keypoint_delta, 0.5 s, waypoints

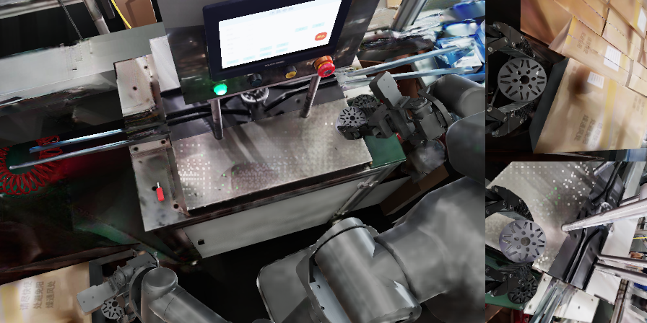R 301 947 509, -45 79 41, 68 0 73, 74. L -353 1124 25, -44 85 -30, -56 1 83, 75. Camera 1423, 0 93 38, 100 0 0

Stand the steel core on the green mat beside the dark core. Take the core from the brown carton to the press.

R549495515516499532511499497 L497495500506499488488500513
